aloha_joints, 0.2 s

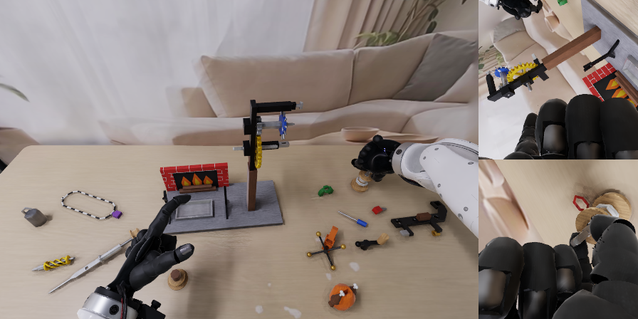R joints -46 -58 58 -39 -105 -33 -10, 640 -386 72, 6 -11 -99, -95 -31 -3, 16, tips -6 -138 198, 11 -159 198, -4 -123 119, -5 -129 104, 21 -117 97. L joints 116 -67 -73 -109 19 -8 11, 380 73 193, 26 -95 17, 95 23 -20, 94, tips -69 97 197, -43 217 202, -4 127 108, 4 136 94, 15 128 80. Camera 161 -10 622, 70 1 -72, 0 -100 -1
[2.027, -1.168, -1.276, -1.911, 0.336, -0.147, 0.199, 1.00, -0.069, 0.097, 0.197, -0.043, 0.217, 0.202, -0.004, 0.127, 0.108, 0.004, 0.136, 0.094, 0.015, 0.128, 0.080, -0.798, -1.009, 1.018, -0.680, -1.840, -0.573, -0.178, 0.18, -0.006, -0.138, 0.198, 0.011, -0.159, 0.198, -0.004, -0.123, 0.119, -0.005, -0.129, 0.104, 0.021, -0.117, 0.097]

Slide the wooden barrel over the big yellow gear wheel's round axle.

[2.027, -1.168, -1.276, -1.911, 0.336, -0.147, 0.199, 1.00, -0.069, 0.097, 0.197, -0.043, 0.217, 0.202, -0.004, 0.127, 0.108, 0.004, 0.136, 0.094, 0.015, 0.128, 0.080, -0.797, -1.010, 1.017, -0.679, -1.842, -0.571, -0.180, 0.18, -0.005, -0.138, 0.198, 0.011, -0.159, 0.198, -0.004, -0.123, 0.119, -0.005, -0.129, 0.104, 0.021, -0.117, 0.096]
